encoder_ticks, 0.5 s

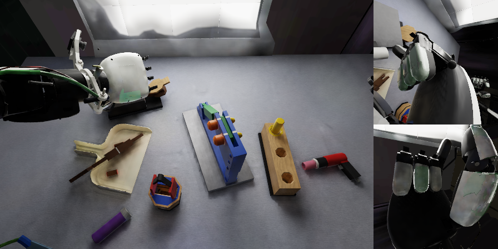R joints -82 -48 64 26 87 49, 408 -247 292, 15 54 83, -99 8 13, 23, tips 47 96 69, 48 48 72, 23 73 8, 36 71 -7, 49 71 -22. L joints 31 -61 76 68 -21 47, 541 198 103, 24 16 -96, 44 -90 -4, 37, tips 27 -105 77, 27 -40 80, 18 -73 13, 35 -70 1, 50 -70 -13. Camera 166 30 500, 57 2 -82, -2 -100 -4
1117,1498,2781,2343,3039,2604,23,47,96,69,48,48,72,23,73,8,36,71,-7,49,71,-22,2397,1356,2911,2825,1806,2582,37,27,-105,77,27,-40,80,18,-73,13,35,-70,1,50,-70,-13

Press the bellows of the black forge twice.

1117,1498,2781,2343,3039,2604,29,47,95,69,48,48,72,23,73,8,36,71,-7,49,71,-22,2223,1292,2969,3421,1835,1888,44,27,-105,77,27,-40,80,18,-73,13,35,-70,1,50,-70,-13
